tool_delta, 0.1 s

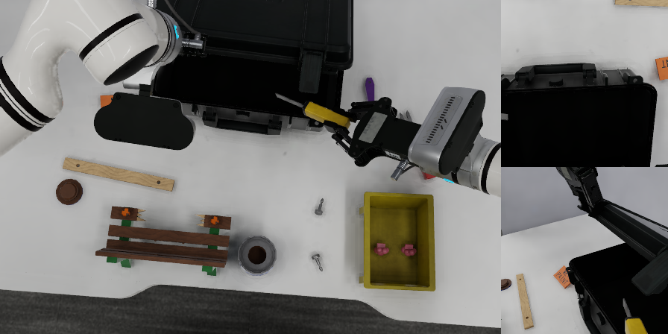R 114 792 251, -71 56 43, 52 1 85, 16. L -92 740 337, 5 92 39, -99 0 13, 32. Camera 975, 0 97 23, 100 0 0

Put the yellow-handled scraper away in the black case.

R500503504498500501484 L500500500500500500468
